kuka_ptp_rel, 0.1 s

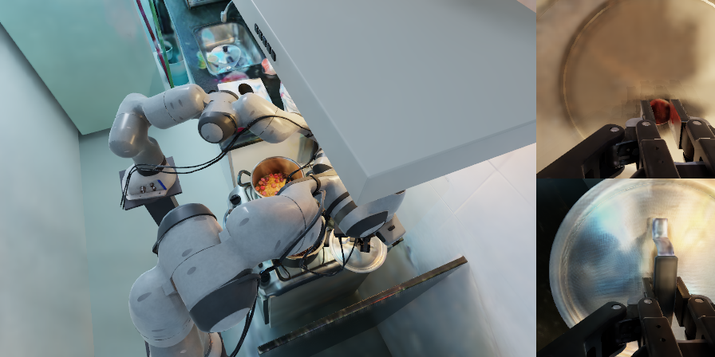R joints 1 9 8 -118 -2 127 42, 572 -267 254, 0 0 -100, 52 86 0, 17. L joints -21 64 -18 -62 18 122 7, 648 -61 49, -1 0 -100, 71 71 -1, 17. Camera 172 -550 1223, 19 52 -83, 94 -35 -1

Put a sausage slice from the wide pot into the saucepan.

R: GRIP(0.0)
L: PTP_REL {A1 -0.17, A2 0.23, A3 0.12, A4 0.41, A5 0.05, A6 -0.32, A7 -0.02}
L: GRIP(26.0)
